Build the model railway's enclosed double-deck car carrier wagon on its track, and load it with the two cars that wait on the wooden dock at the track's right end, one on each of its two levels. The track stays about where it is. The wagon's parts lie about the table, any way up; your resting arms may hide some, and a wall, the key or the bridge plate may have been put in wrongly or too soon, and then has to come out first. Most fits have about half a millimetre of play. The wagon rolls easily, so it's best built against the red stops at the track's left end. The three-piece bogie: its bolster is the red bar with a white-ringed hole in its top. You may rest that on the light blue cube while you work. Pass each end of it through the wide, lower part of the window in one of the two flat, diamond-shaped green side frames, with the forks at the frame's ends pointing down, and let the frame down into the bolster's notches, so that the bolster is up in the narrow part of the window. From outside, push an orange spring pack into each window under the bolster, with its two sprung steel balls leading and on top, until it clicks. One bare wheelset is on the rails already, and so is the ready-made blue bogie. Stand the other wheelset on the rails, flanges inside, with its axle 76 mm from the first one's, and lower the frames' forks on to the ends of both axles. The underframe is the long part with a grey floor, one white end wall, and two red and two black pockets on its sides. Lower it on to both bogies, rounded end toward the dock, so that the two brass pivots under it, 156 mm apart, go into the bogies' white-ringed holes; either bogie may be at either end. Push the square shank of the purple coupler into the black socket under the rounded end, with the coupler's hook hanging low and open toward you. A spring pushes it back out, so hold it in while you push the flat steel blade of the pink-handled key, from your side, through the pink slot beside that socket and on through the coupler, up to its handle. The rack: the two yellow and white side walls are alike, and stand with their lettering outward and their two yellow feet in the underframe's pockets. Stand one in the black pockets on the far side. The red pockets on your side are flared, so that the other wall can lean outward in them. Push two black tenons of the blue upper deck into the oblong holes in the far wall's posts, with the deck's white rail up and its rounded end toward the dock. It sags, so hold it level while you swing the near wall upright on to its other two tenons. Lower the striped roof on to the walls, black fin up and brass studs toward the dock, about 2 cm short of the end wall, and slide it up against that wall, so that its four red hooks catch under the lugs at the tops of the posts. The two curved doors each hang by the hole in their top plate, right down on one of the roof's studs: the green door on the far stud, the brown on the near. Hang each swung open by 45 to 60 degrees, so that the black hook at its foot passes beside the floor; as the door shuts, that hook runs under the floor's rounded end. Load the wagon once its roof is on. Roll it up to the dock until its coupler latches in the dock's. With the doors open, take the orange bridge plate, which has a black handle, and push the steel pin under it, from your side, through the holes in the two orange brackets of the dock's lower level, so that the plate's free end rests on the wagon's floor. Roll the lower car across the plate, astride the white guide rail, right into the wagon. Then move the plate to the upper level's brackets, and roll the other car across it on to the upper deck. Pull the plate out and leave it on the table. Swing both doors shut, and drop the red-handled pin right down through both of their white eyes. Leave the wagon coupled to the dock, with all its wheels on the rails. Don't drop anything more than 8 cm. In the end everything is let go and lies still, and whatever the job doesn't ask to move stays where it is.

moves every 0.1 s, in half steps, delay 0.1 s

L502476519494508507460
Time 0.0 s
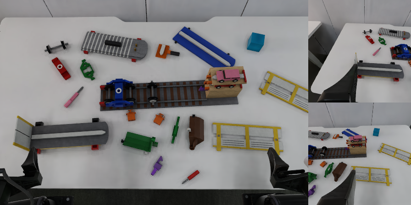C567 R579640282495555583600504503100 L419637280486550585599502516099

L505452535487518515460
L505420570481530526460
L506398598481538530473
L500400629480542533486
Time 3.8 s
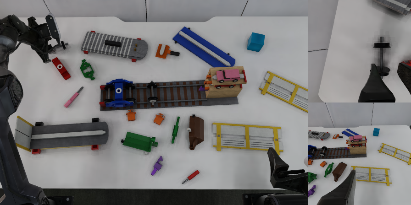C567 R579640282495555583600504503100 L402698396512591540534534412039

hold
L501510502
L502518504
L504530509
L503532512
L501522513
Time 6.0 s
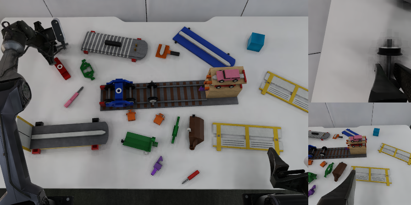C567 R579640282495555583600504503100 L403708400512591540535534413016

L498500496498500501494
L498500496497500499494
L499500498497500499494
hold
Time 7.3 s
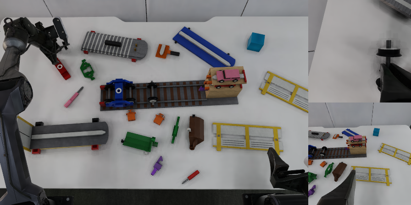C567 R579640282495555583600504503100 L408705397512594533544525414007

L650430462480450485494
L660438456479448487494
L663448452483448490494
L661454449485450491494
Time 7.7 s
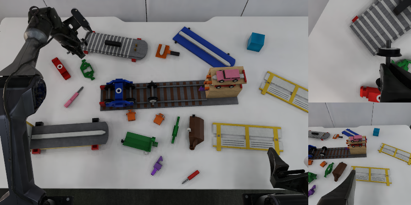C567 R579640282495555583600504503100 L432696391510597524567511426007

L659462445490452493494
L659464443494452496494
L657470439497454497494
L656474438498456496494
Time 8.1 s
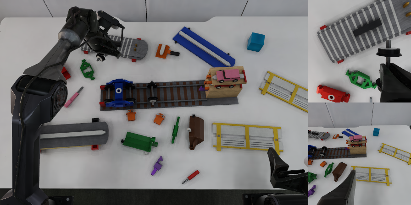C567 R579640282495555583600504503100 L459692381506598518585504447007

L652482433500456496494
L648486430503456497494
L646492425507456495494
L644498421508456494494
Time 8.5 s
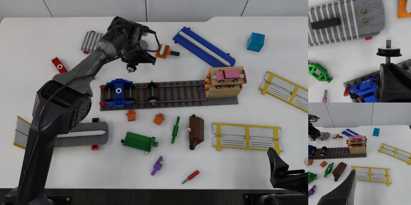C567 R579640282495555583600504503100 L481692371503598518594503467007

L635508420508456492494
L628516424509456491494
L603526437509464491494
L582528453509470491494
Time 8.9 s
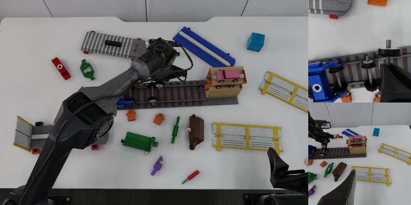C567 R579640282495555583600504503100 L506695355499598521600502494007

L554528478510480493494
L531528495508488494494
L515520509507496495494
L510514513507500495494
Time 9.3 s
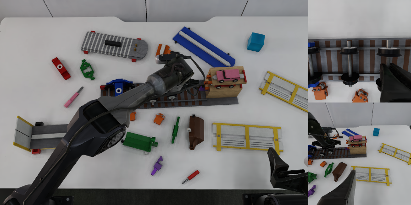C567 R579640282495555583600504503100 L514701349498597523600501506007

L507506510505502498494
L504500509505502498494
L503496507
L503496507
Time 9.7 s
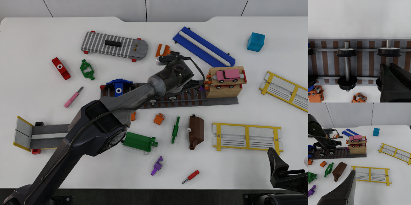C567 R579640282495555583600504503100 L515703349498597523600500507007

L503494507
L503494507
L502494505
L502494504
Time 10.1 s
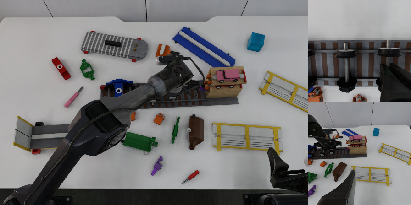C567 R579640282495555583600504503100 L515704349498597524600500507007

L502492504
L503490503
L503492503
L503492503
